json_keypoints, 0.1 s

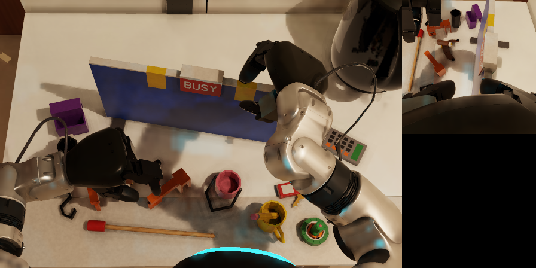R 371 -16 229, 3 66 -75, 100 5 8, 29, tips -30 65 127, -27 101 122, -56 44 54. L 236 120 125, -11 -57 -81, 23 -81 54, 29, tips 7 68 131, 4 103 134, 43 41 59. Camera 16 30 871, 40 2 -92, 10 -100 2
{"right": {"points": [367.1, -94.9, 319.8, 346.1, -17.3, 227.3, 394.9, -15.1, 231.1], "thumb": [-30.2, 64.6, 126.7], "index": [-27.2, 101.3, 122.3], "middle": [-56.1, 44.3, 53.8]}, "left": {"points": [249.6, 188.0, 222.2, 242.1, 99.8, 137.6, 230.7, 139.3, 111.5], "thumb": [7.0, 67.9, 130.6], "index": [3.7, 103.2, 134.3], "middle": [43.0, 40.9, 58.7]}}

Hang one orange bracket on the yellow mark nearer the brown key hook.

{"right": {"points": [323.7, -142.3, 305.9, 304.2, -53.5, 224.0, 351.1, -47.8, 233.2], "thumb": [-30.1, 65.1, 126.6], "index": [-27.0, 100.6, 122.1]}, "left": {"points": [250.7, 155.7, 209.6, 242.7, 84.5, 110.4, 246.3, 127.3, 90.7], "thumb": [6.9, 68.7, 130.5]}}
